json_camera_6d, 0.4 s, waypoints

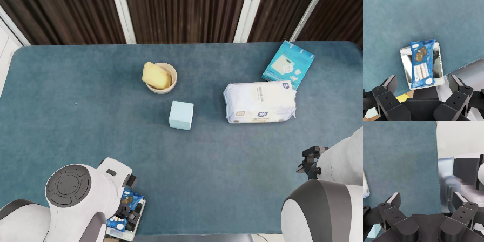R 251 147 552, 1 42 91, -8 91 -41, 85. L -173 232 722, 1 40 92, 89 41 -19, 85. Camera 872, -1 -40 -92
{"right": {"position": [0.251, 0.147, 0.552], "rotation": [0.997, 0.071, -0.043, -0.082, 0.906, -0.415], "gripper": 0.085}, "left": {"position": [-0.173, 0.232, 0.722], "rotation": [0.447, -0.821, 0.354, 0.894, 0.406, -0.188], "gripper": 0.085}}

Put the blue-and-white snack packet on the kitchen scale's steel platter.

{"right": {"position": [0.251, 0.148, 0.552], "rotation": [0.997, 0.070, -0.043, -0.082, 0.906, -0.415], "gripper": 0.085}, "left": {"position": [-0.172, 0.231, 0.723], "rotation": [0.447, -0.821, 0.357, 0.895, 0.405, -0.189], "gripper": 0.085}}
